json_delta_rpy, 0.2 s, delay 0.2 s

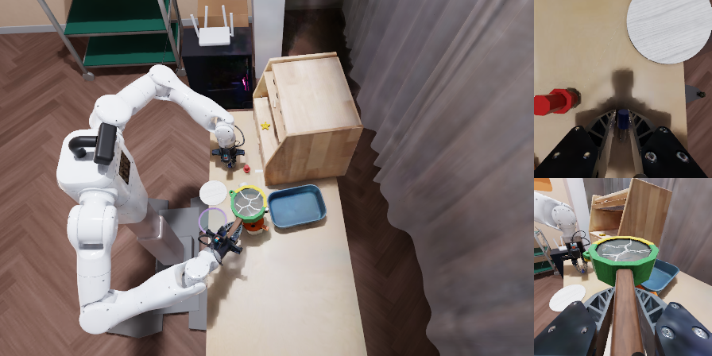R 405 -143 190, 50 78 -37, 84 -54 -1, 24. L 379 231 17, -2 -17 -98, -99 10 0, 16. Camera 472 -586 1431, 5 46 -89, 100 -9 1

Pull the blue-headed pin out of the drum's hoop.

{"right": {"position": {"x": 0.8, "y": -0.3, "z": 0.8}, "rotation": {"roll": 0.2, "pitch": 0.0, "yaw": -0.2}, "grip": 0.00}, "left": {"position": {"x": 0.4, "y": 0.1, "z": -0.1}, "grip": 0.35}}
